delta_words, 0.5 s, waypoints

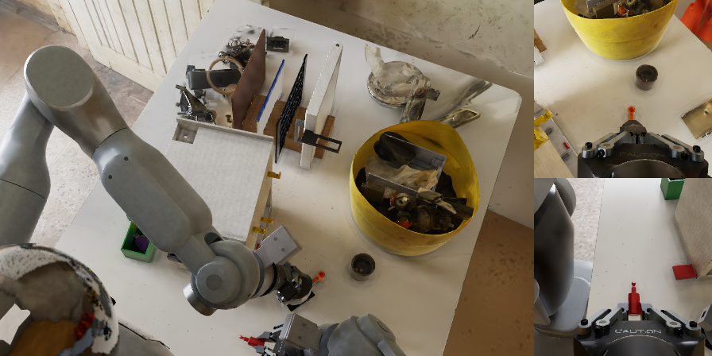R -17 1109 217, -53 83 20, 36 0 93, 16. L 62 1032 327, 41 87 27, 56 0 -83, 0. Camera 1156, 0 89 46, 100 0 0

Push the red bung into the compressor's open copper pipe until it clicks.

R right 28 up 19 away 9 tipaway 19 ccw 23 tipright 16 close 16 L right 0
